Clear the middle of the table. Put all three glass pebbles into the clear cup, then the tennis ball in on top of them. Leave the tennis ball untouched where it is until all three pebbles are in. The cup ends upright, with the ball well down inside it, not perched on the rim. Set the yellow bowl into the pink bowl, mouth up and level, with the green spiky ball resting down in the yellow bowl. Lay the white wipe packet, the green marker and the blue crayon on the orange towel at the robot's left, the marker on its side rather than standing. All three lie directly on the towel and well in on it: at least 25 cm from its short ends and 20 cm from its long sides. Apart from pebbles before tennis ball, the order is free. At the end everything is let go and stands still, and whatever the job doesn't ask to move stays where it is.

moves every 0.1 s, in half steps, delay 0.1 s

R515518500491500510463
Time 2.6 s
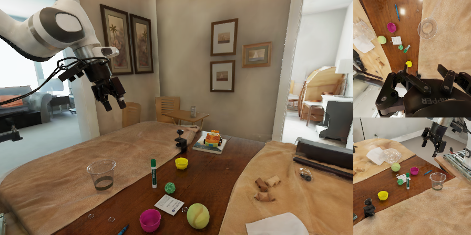C516 R450537400531595505423522560089e376440297

R532538500482500517463
R548556501472500529466
R565566506466498535475
R576570512462498540485
R579574517461498542494
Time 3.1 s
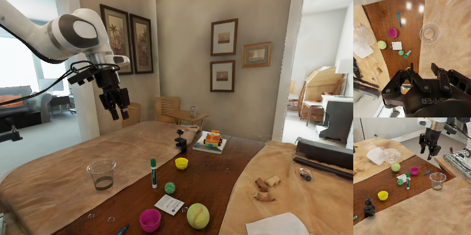C516 R454545398520598494421520558055e385440304

R578574518461496542500
R578574518459496542500
R579572517460496540500
R579570517460496540500
R581570515460496540500
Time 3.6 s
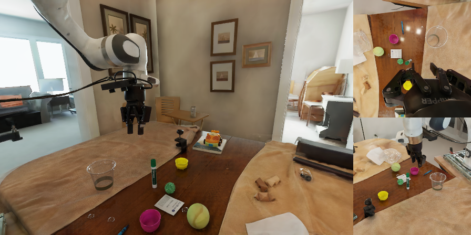C516 R464558398498596474417513555052e407444322

R581568515460496540500
R581568517463496538500
R574564517465496537500
R562550517472496529500
R553542517476496524500
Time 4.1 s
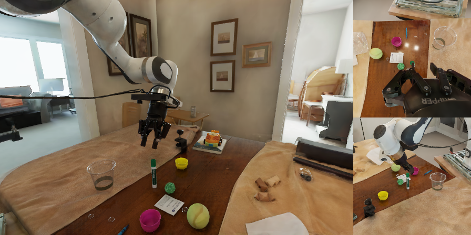C516 R476573398475584451415504552052e432464341

R546530515479496519500
R539520515481496515500
R536516513483496514500
R532512512486496510500
R529508509489496507500
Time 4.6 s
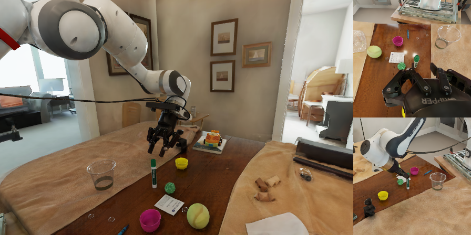C516 R481580399465574443414500552052e441481350

R525508506492496504500
R522506505493496502500
R518506502496494501500
R516504501496494501500
R515500500496494501500
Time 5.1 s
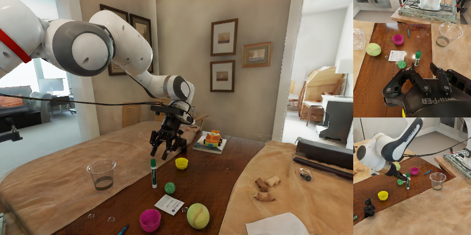C516 R483584400463572441415499552052e443488353

R515494500496496501500
R515492499496496501500
R513490498496496499500
R513490498496496499500
R511490497496494499500
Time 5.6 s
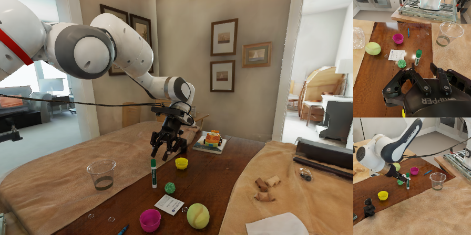C516 R484585400463572441415498552052e444489354

R511490497496494499500
R511490497496494499500
R511490497496496499500
R513490498496496499500
R511490497
R509492499
R507494498
R507494498
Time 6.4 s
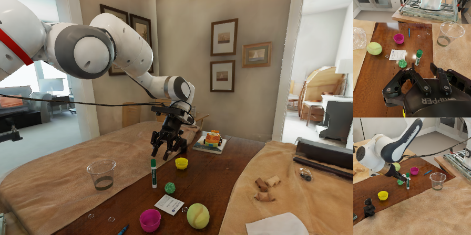C516 R484585400464572441414499551052e443489354

R507494498
R507494498
R507494498
R507494498
R507496498
R504498499
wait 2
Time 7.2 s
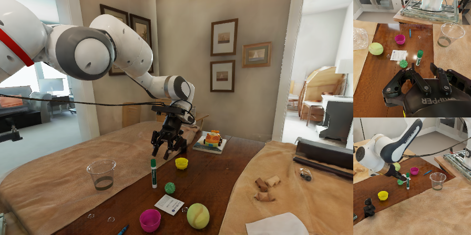C516 R485584400464571439414500550052e443490355

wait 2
R494514486
R486530470
R478544457
R473556447
R473548447
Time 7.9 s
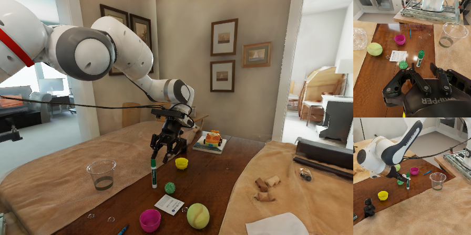C516 R484588397464570438413500550052e443490354

R474536450
R477518461
R480506471
R483498480503502497460
R488494486504502495460
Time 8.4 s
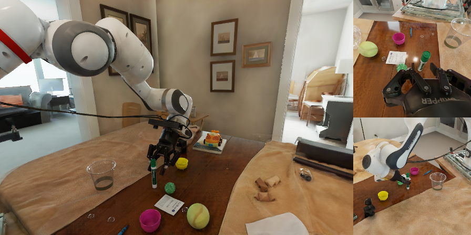C516 R481595391463569437413499550052e444488353

R489494488506502495460
R491496489506502495461
R491496489506502495470
R493496489504502495479
R493498489504502495484
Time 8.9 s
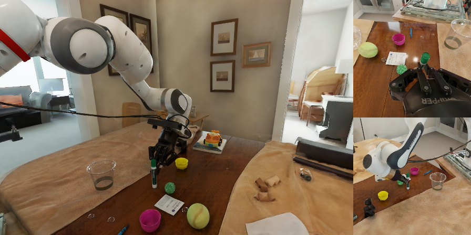C516 R481595391464569437413499549016e444487352

R492498491505502497484
R490498491505504497484
R492498491505504497490
R492498491505504497490
R490498491505504497490
R490498493505502497490
R486478498505502497490
R482460505505502497490
R466458527514506490490
R449462549523508482490
R434474563529512474490
R424482568535514469490
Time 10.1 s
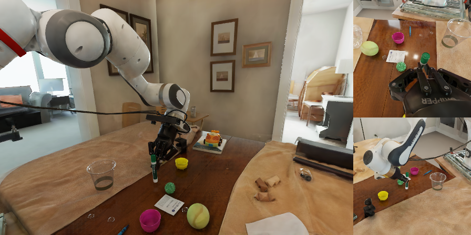C516 R480591396467574441413500549016e442483351

R419488564537516468490
R418490560537516468490
R418492554539518468490
R419494552539520468490
R419494550539520468490
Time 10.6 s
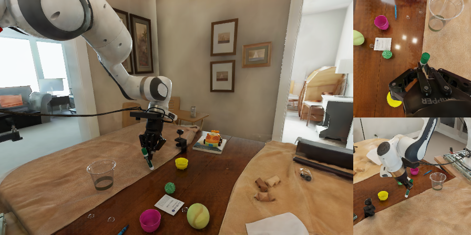C516 R472591412480589459415505552016e434471348

R420492548539520470490
R422492549539520470490
R426492548539518468490
R430492547539518468490
R431492545538518466490
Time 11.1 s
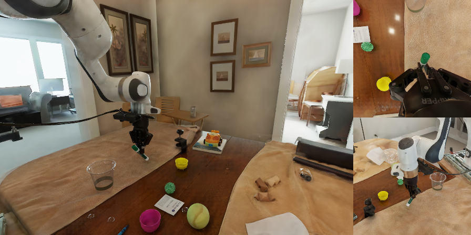C516 R460592429498599486420507560016e424461345

R434492544537518468490
R435490545539518468490
R437490545541516469490
R439490546541516471490
R437490545540516473490
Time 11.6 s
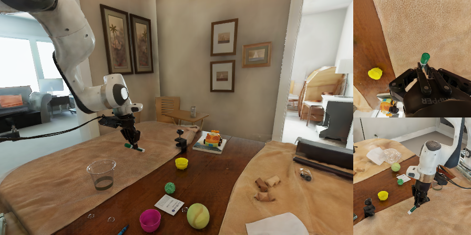C516 R450592444520598508426509566016e415459348

R434490548542516473490
R431492552543516476490
R431500553543516478490
R431512553541514482490
R439520554538512485490
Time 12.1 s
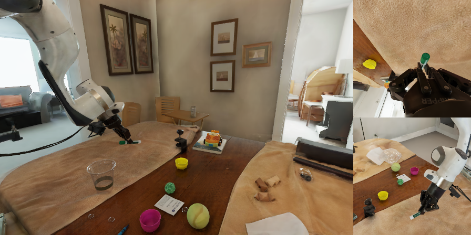C516 R441590456543586529432510573016e402459354

R450524545532510493490
R460534533526510498490
R472536523521510498490
R479538512517510499490
R479536506515508500490
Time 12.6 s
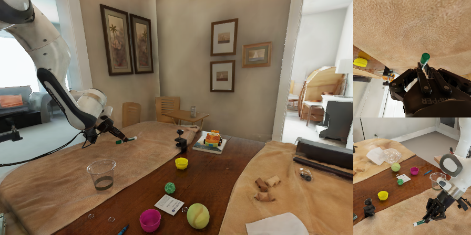C516 R434592466553574542435504576016e391465360

R479534502512508502490
R483528495510508503490
R485530489505506506490
R488532484504506508490
R489534482501506509490
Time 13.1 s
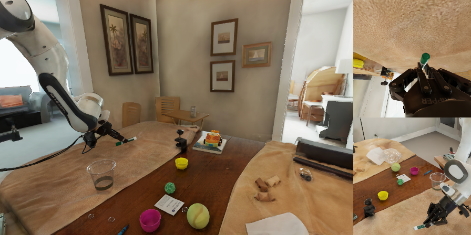C516 R433594469557569545436503577016e388468363

R490534478501506509490
R490530478501506509490
R488524477501506509490
R488520477501504509490
R486518477501504509490
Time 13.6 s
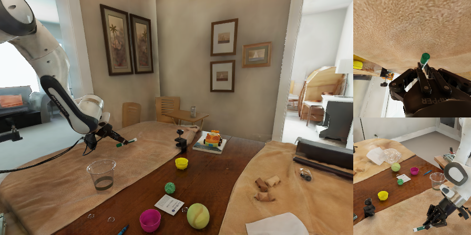C516 R433597470557568545436503577016e388470365

R487518475501504511490
R487520475501506511490
R487520475501506511490
R487520475501506511490
R487520475501506511490
R487520475501506511490
R487518475499504508490
